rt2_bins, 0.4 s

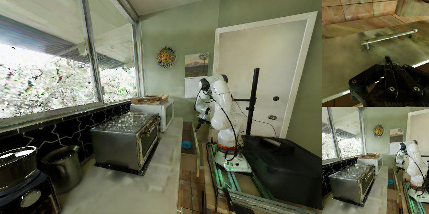R 209 -387 -61, 39 34 -85, -6 94 34, 0. Camera 209 772 480, 35 -91 -20, -93 -35 -4

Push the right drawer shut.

0 181 134 128 128 128 128 254
